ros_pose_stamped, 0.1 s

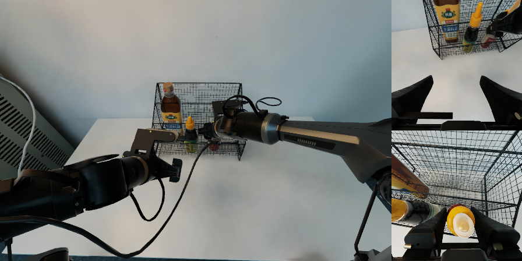R 404 -49 144, 62 8 -78, 11 -99 -1, 49. L 240 127 188, 61 -9 -79, -17 -98 -2, 99. Camera 14 14 555, 69 2 -72, 1 -100 -2
right_pose: {position: {x: 0.4041, y: -0.0487, z: 0.1443}, orientation: {x: -0.942, y: -0.053, z: -0.331, w: 0.024}}
right_gripper: {position: 0.0493}
left_pose: {position: {x: 0.2399, y: 0.1271, z: 0.1884}, orientation: {x: 0.942, y: -0.085, z: 0.325, w: 0.018}}
left_gripper: {position: 0.0989}

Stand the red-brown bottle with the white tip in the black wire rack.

right_pose: {position: {x: 0.4020, y: -0.0527, z: 0.1342}, orientation: {x: -0.945, y: -0.051, z: -0.322, w: 0.015}}
right_gripper: {position: 0.0076}
left_pose: {position: {x: 0.2399, y: 0.1270, z: 0.1884}, orientation: {x: 0.942, y: -0.085, z: 0.325, w: 0.018}}
left_gripper: {position: 0.0998}
